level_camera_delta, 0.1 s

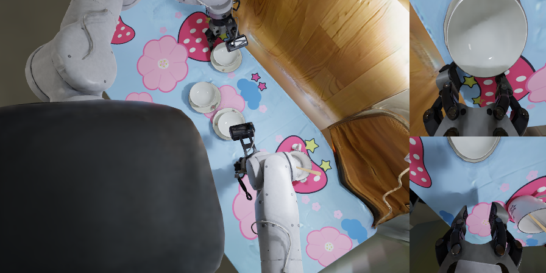R 132 941 80, -10 98 17, 97 5 23, 51. L 62 1024 517, 11 96 -27, -92 -1 -40, 77. Camera 1034, 0 99 17, 100 0 0

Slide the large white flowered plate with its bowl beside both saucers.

R500500500500500500499 L523499460500508500499
